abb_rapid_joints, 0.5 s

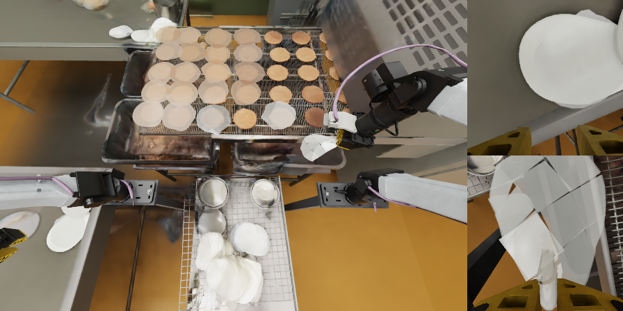R joints 10 64 41 -65 -7 -66, 156 -322 454, 1 13 -99, 97 -25 -2, 8. L joints 117 119 72 -43 1 55, -162 687 347, 1 0 -100, 88 -47 1, 29. Camera -78 11 926, 36 1 -93, 1 -100 0
T_ROB_R: MoveAbsJ [9.9,64.1,41.0,-64.9,-7.3,-65.8], vmax, fine, tool0;
T_ROB_R: g_MoveTo 8.2;
T_ROB_L: MoveAbsJ [117.0,119.2,71.7,-42.9,0.6,55.1], vmax, fine, tool0;
T_ROB_L: g_MoveTo 28.5;

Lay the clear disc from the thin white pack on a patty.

T_ROB_R: g_MoveTo 0.0;
T_ROB_L: MoveAbsJ [116.9,118.9,69.6,-42.0,-0.1,55.4], vmax, fine, tool0;
T_ROB_L: g_MoveTo 28.8;
